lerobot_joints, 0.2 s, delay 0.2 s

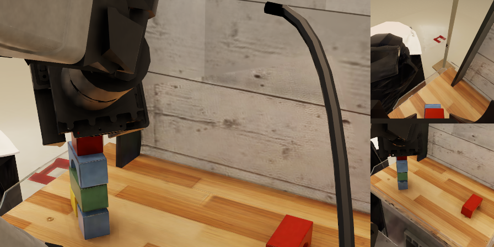R joints 10 55 28 -10 -33 -23, 251 125 106, 56 65 -50, 76 -65 1, 51. Camera -205 -241 390, 80 43 -42, 48 -88 0
{"j1.pos": 10.1, "j2.pos": 54.6, "j3.pos": 28.0, "j4.pos": -10.1, "j5.pos": -33.1, "j6.pos": -22.6, "grip.pos": 69}

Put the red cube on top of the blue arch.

{"j1.pos": 9.1, "j2.pos": 48.0, "j3.pos": 30.7, "j4.pos": -13.5, "j5.pos": -34.1, "j6.pos": -23.3, "grip.pos": 68}
